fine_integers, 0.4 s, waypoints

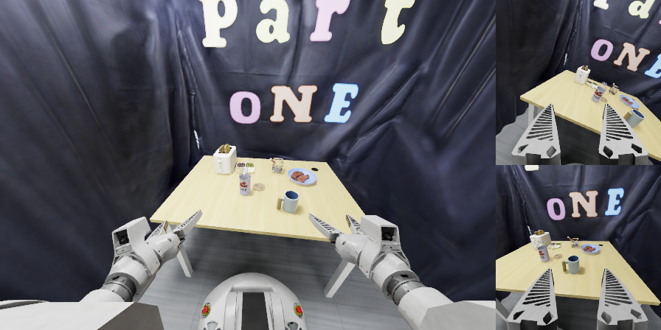R 221 -260 255, 94 -1 -35, -2 -100 -3, 119. L 220 251 250, 94 -3 -34, 9 -94 32, 119. Base. Camera -119 25 660, 87 0 -50, 0 -100 0
22107,-25956,25471,-25654,441,-17901,11899,22024,25063,25016,23798,3874,16571,11913,0,0,0

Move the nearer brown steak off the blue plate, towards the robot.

22088,-25956,25488,-25653,438,-17905,11899,22026,25076,25043,23804,3876,16570,11913,1974,155,141
